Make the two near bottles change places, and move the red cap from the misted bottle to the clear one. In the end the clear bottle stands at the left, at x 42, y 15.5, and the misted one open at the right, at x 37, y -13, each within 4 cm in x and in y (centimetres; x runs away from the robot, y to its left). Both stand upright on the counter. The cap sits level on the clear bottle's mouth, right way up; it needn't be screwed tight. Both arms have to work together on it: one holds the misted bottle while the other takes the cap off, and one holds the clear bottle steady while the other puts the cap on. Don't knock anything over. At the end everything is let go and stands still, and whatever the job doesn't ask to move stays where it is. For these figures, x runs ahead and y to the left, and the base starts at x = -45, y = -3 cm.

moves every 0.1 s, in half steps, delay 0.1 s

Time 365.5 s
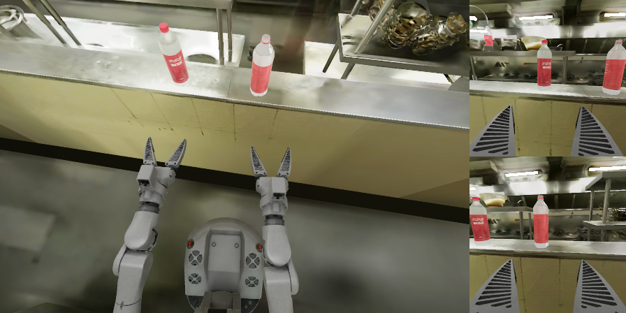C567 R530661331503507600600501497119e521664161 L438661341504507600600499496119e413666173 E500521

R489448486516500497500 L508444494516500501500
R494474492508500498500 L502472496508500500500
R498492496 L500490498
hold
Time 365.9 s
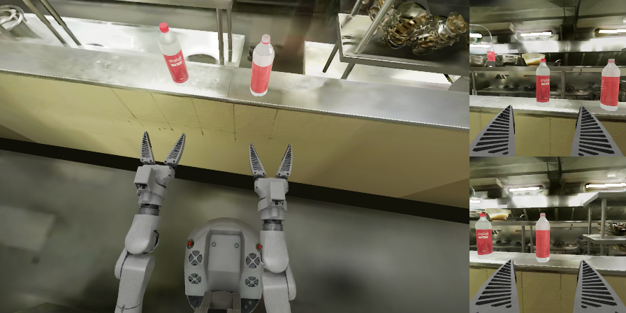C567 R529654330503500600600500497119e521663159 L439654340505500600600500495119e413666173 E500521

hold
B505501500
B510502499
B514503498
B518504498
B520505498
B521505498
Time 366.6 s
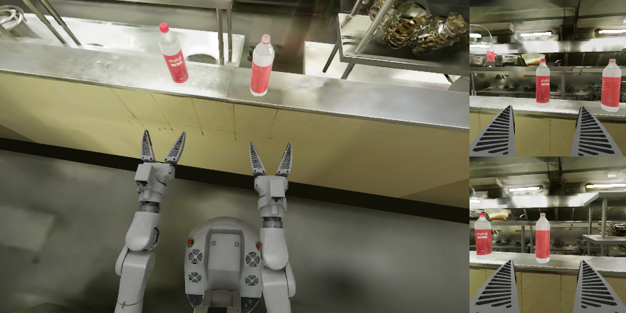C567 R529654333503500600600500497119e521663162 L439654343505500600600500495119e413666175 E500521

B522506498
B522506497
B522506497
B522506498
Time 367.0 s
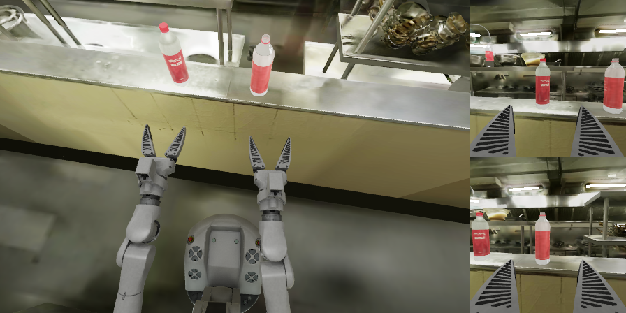C567 R529654338504500600600500496119e520663166 L439654348505500600600500495119e412666180 E500521

B522506498
B522506498
B522506497
B522506497
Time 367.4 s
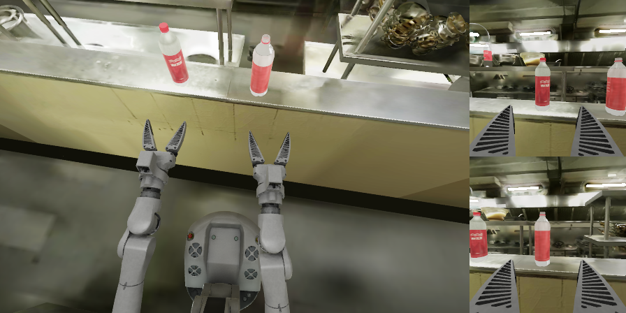C567 R529654342504500600600500496119e519663171 L438654354505500600600500495119e411666186 E500521

B522506497
B521506498
B521506498
B521506498
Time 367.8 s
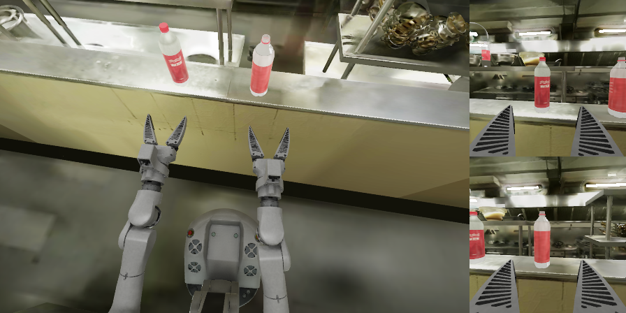C567 R528654347505500600600500495119e519663176 L438654359506500600600500494119e410666191 E500521

B522506498
B522506497
B522506497
B522506498
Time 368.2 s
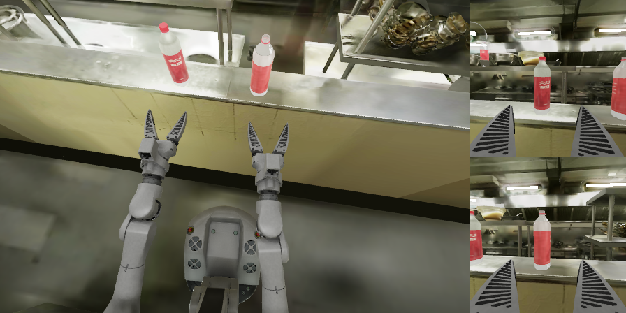C567 R528654352505500600600500495119e518663181 L438654364506500600600500494119e410666196 E500521

B522506498
B522506497
B522506497
B521506497
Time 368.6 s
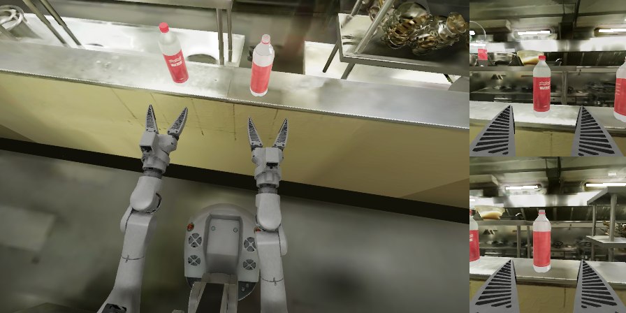C567 R528654357506500600600500494119e517663186 L438654369507500600600500493119e409666201 E500521

B521506498
B521506498
B521506498
B522507498
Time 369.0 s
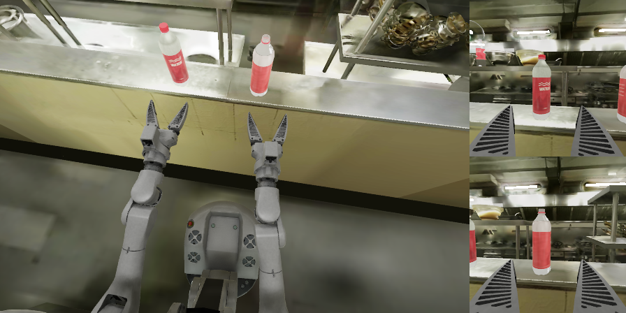C567 R528654361506500600600500494119e516663190 L438654374507500600600500493119e408666207 E500521

B522507498
B522507497
B522506497
B522506497
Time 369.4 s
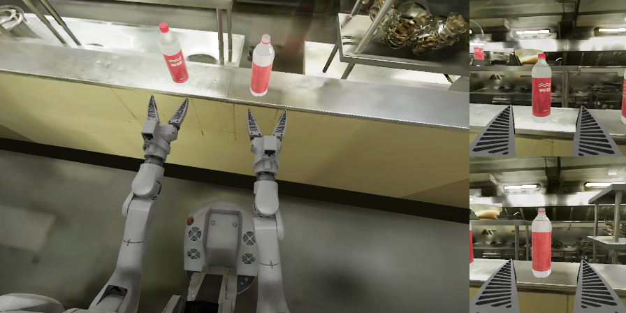C567 R528654366507500600600500493119e515663195 L438654379508500600600500492119e407666212 E500521

B522506497
B522506498
B521506498
B521506498
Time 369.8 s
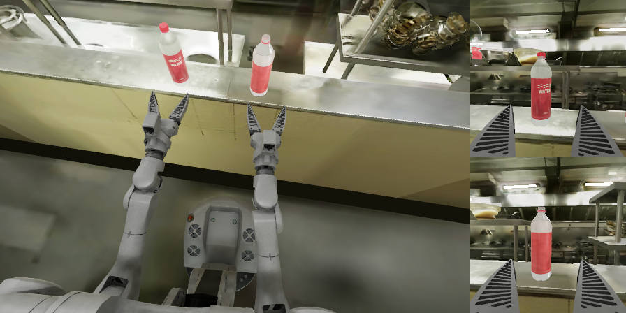C567 R528654371507500600600500493119e514663200 L438654385508500600600500492119e406666217 E500521

B521506498
B521506497
B522506497
B522506497
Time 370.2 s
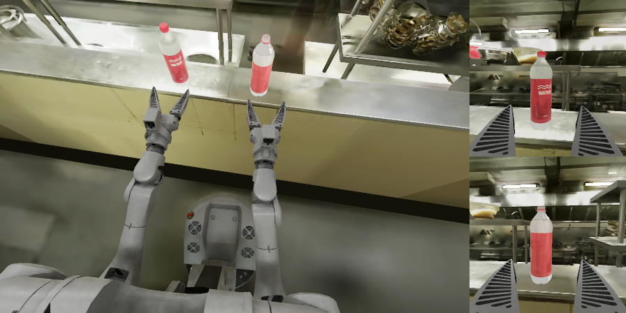C567 R528654375508500600600500492119e513663205 L438654390509500600600500491119e406666223 E500521

B522506498
B522506498
B522506498
B522506498
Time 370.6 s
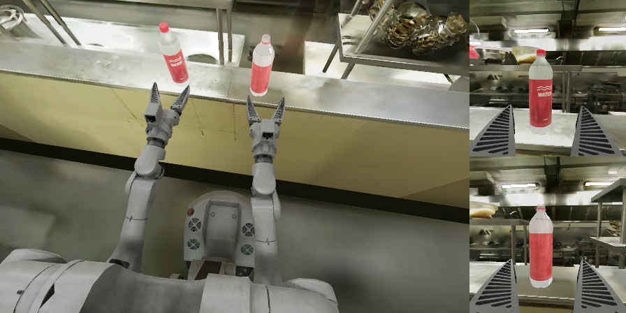C567 R528654380508500600600500492119e513663210 L438654395509500600600500491119e405666228 E500521

B522506497
B517505498
B512505499
B507504499
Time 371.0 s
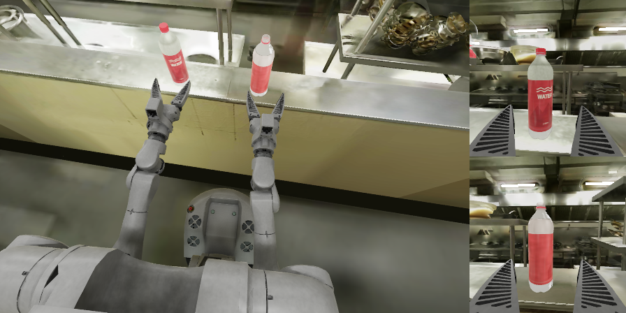C567 R528654385508500600600500492119e512663214 L438654399509500600600500491119e405666232 E500521

hold
hold
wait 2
R495500516 L497500516
R493500531 L495500531
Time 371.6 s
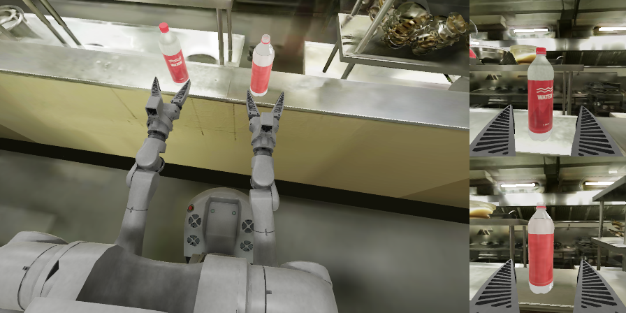C567 R528654386508500600600500492119e512664217 L438654401509500600600500491119e404666236 E500521

R487498559 L491500559
R485500582 L489500579
R488496591 L492496587
R494494589 L498494587
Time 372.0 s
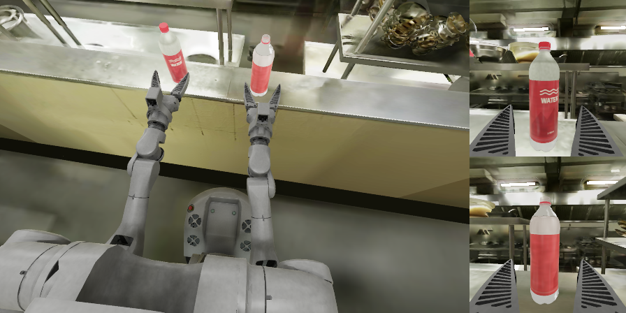C567 R525655399508500600600499492119e511665228 L436655414509501600600499491119e405666246 E500521

R500494586 L504492584
R506494584 L507490582
R510492567 L508490566
R509490551 L504490550
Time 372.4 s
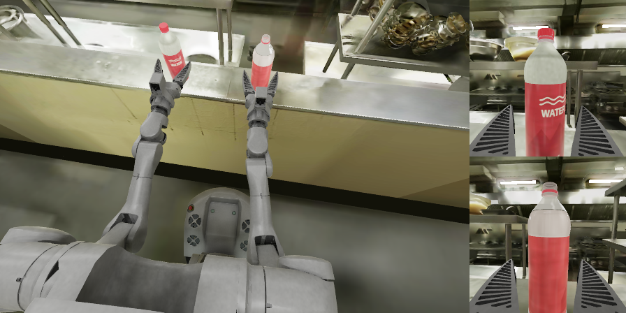C567 R525655414508500600600499492119e511664242 L437655429509501600600500491119e406665259 E500521

R505492530 L503492528
R503494512 L503494512
R502498504 L502498502
R502500504
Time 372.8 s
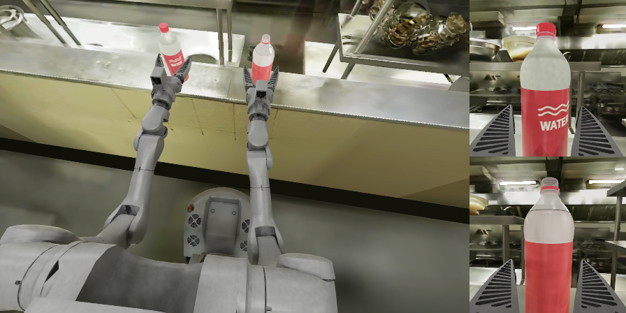C567 R525654417508500600600499492119e511664247 L437654432509500600600500491119e406664264 E500521

R502500504
R502498502
R504498502
R504498502
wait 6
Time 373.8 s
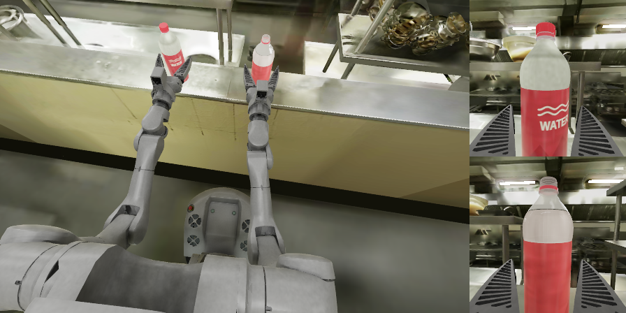C567 R526654418508500600600499492119e511664247 L437654432509500600600500491119e406664264 E500521

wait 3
R500502500500500500460 L500498500500500500460
R500502500500500500460 L500498500500500500460
R500500500500500500460 L500500500500500500460
R500500500500500500460 L500500500500500500460
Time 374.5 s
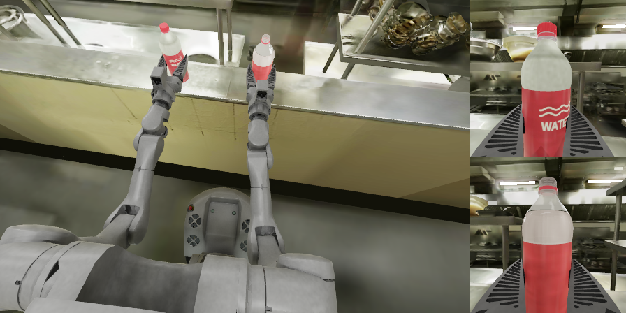C567 R526654418508500600600500492086e511664247 L437654432509500600600500491081e406664264 E500521

R500502500500500500460 L500500500500500500460
R500502500500500500460 L500500500500500500460
L500500500500500500460
R500486500 L500486500
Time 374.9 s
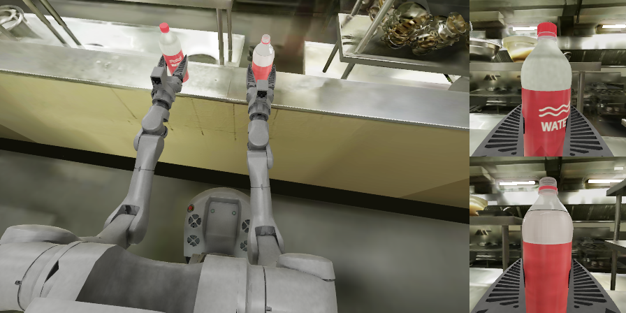C567 R526654418508500600600500492086e511664247 L437654432509500600600500491081e406664264 E500521

R500472500 L500470500
R500460500 L500458500
R498448502 L500448500
R498458500 L500460500
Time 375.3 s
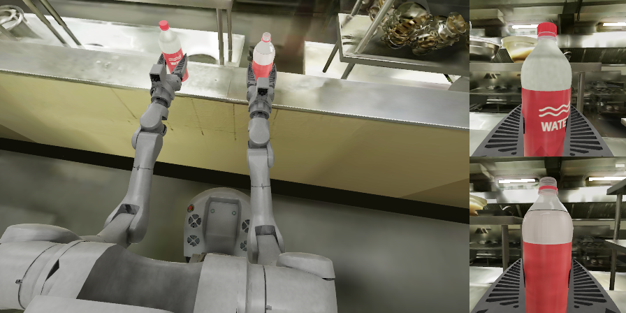C567 R526651418509502600600500491086e511664248 L437651432509502600600500491081e406664265 E500521

R498474500 L500474500
R498484500 L500484500
R498484500 L500484500
R496484500 L500484500
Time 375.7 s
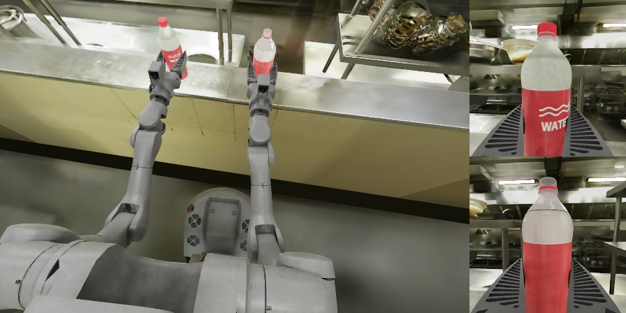C567 R526650418508502600600500492086e511663249 L437650432509502600600500491081e406664265 E500521

R498484500 L500484500
R498484500 L500484500
R498484500 L500484500
R498484500 L500486500
R498484500 L500488500
R498486500 L500492500
R498488498 L500496498
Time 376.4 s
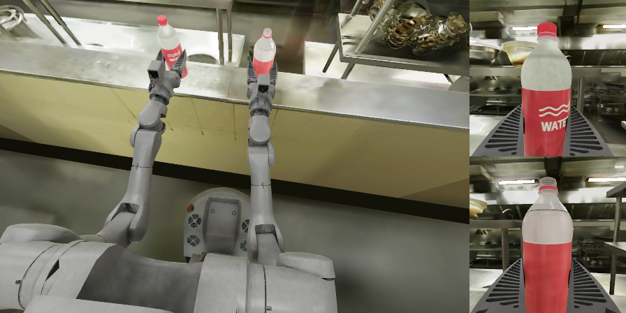C567 R526649418508501600600500492086e511663249 L437648432509501600600500491081e406663266 E500521

R498490498
R498494498
hold
hold
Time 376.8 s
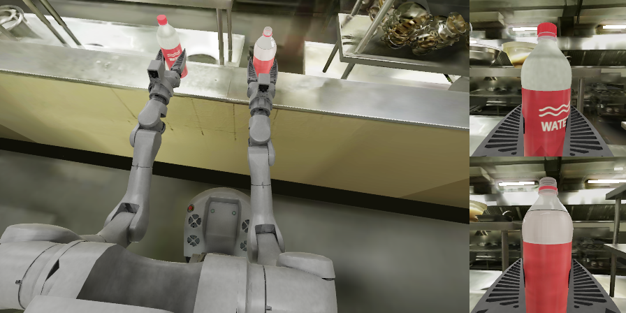C567 R526648418508500600600500492086e511663249 L437648432509501600600500491081e406664265 E500521

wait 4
R480500506500496500490 L486498495
R461500510500490500490 L471498491500504500490
R426500521500480500490 L440500481500506500490
R402498529500474502490 L417504475498508500490
R384496533500470502490 L403506469498508500490
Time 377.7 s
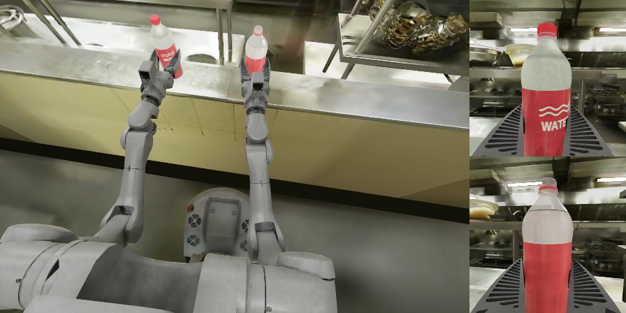C567 R512648421496501600600500504086e511663252 L427647429514500599599499486081e400663261 E500521

R383494535500470500490 L396506465498510502490
R381494535500468500490 L403506467498510502490
R381492535502468502490 L409504470498510502490
R381492537502468502490 L436504478498508500490
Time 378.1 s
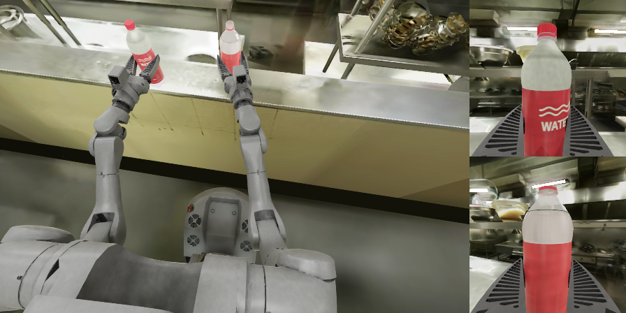C567 R487648428474501597597500526086e512660261 L408647423521500598598499479081e389662255 E500521

R381492537500468502490 L453504486
R383490537500470500490 L479504492
R381486537502470502490 L488502497
R383484537502470502490 L496502500
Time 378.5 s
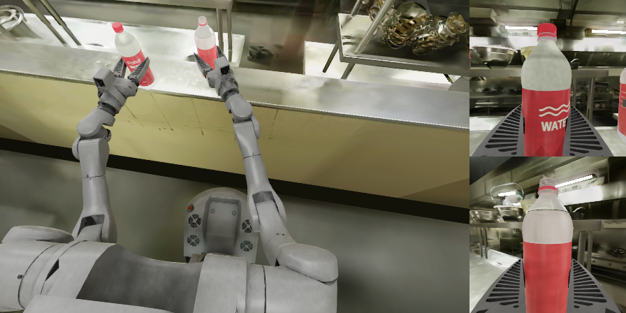C567 R463649434453501588588500547086e511654273 L402647421523501597597499477081e385661253 E500521

R387484536500470502490 L496502500
R414486528500476502490 L496500500
R440488522502484504490 L496498500
R469502513502494504490 L496498500
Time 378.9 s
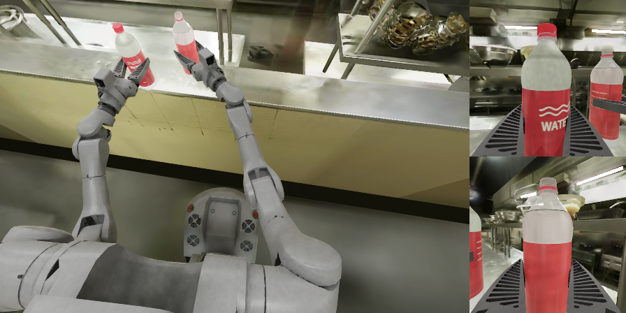C567 R445650440439501579579500561086e509644285 L402647421523501597597499477081e385661253 E500521

R486514505 L496498500
R496520502e507492509 L496498500
R500524502e509492509 L496500498
R512524505
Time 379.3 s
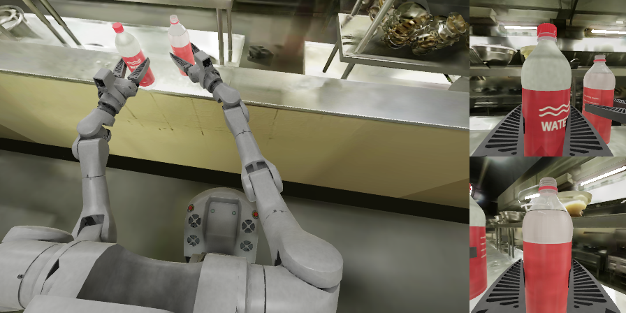C567 R441654439437500578578500563086e508641289 L402647421523501597597499477081e385661253 E500521

R513522507
R504518504498500500536
R502516502496500500536
R504516500496500500532
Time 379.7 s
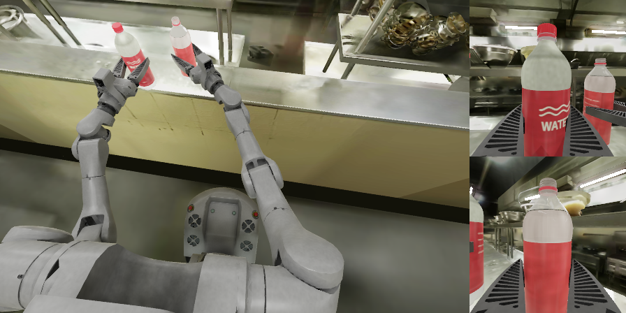C567 R443655440438498578578499562113e508639290 L402647421523501597597499477081e385661253 E500521

R502512500496500500508
R502510500
R504512500
R504514500
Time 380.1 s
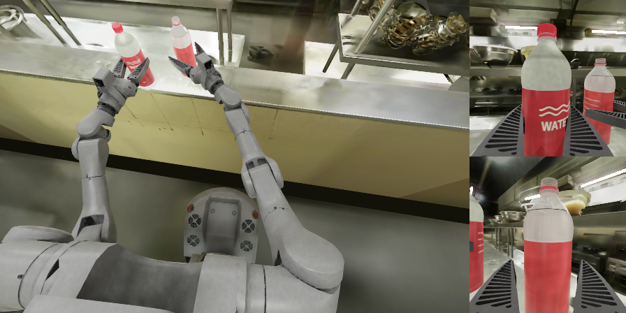C567 R442654440437498578578499563118e509640290 L402647421523501597597499477081e385661253 E500521

R515510487
R526504472
R547500445 L518498494502502500490
R566496428494502501500 L535498489502504500490
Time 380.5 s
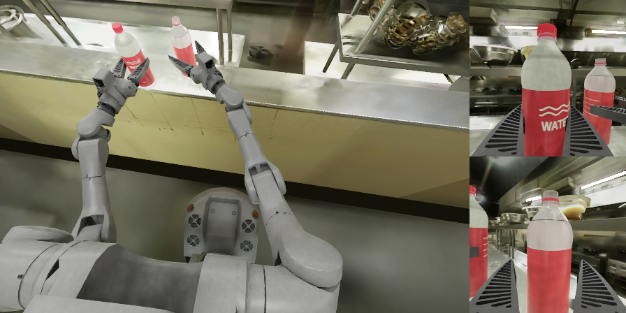C567 R445650435437498577578498563118e513647283 L402648421522501597597499478081e386661252 E500521

R583490422494510501463 L572496477500508500490
R587486424494516501463 L596496469500508500490
R590478434492530501481 L613500464500510500490
R593472445492542501500 L615502463500510500490
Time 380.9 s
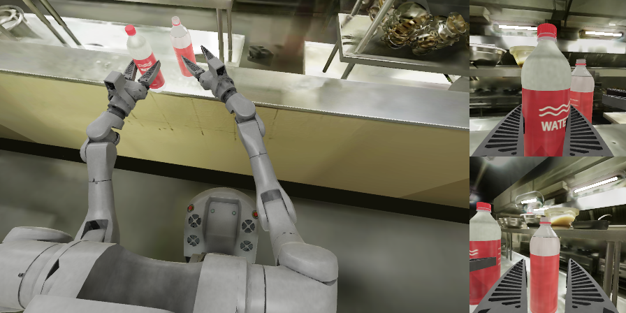C567 R461641421446497584584499554079e518659266 L420647416528501596596498472081e389662250 E500521

R592468447494546501500 L618500469500510502490
R590464450494546501500 L620498475500508502490
R586464450494544501500 L621496487500508500490
R584462452494544503500 L620494495502510500490
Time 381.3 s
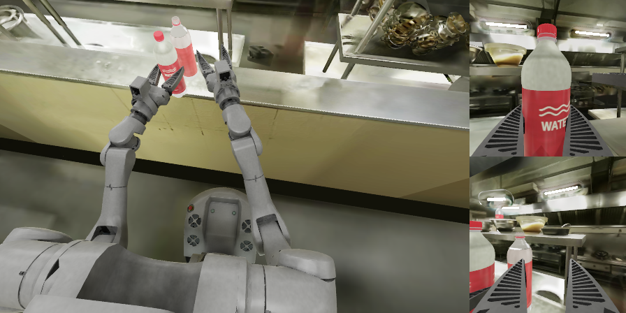C567 R480629412477498597597499523080e513663252 L445648411535502594594499465081e395664250 E500521

R598466457494544503500 L617492509502510500490
R609468462496542502500 L618490517502508500490
R612482478496532500500 L619486523502508500490
R610494490494524501500 L619486527502510500490
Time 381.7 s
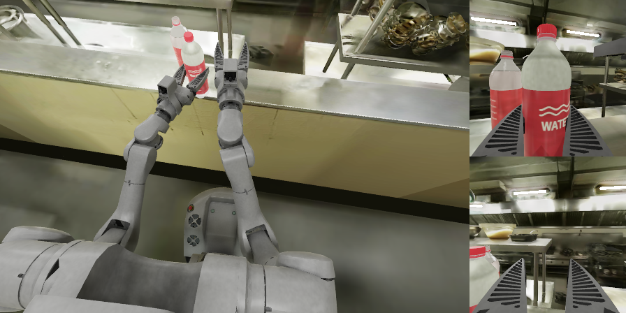C567 R500619405504498600600500496080e507663248 L469649413541502591591498459081e402665257 E500521

R592504498494516501500 L617484531504510500490
R562506500496510500500e517502509 L619484531504508500490
R530512501e516504505 L621482531504508500490
R514514501 L621480529504510500490
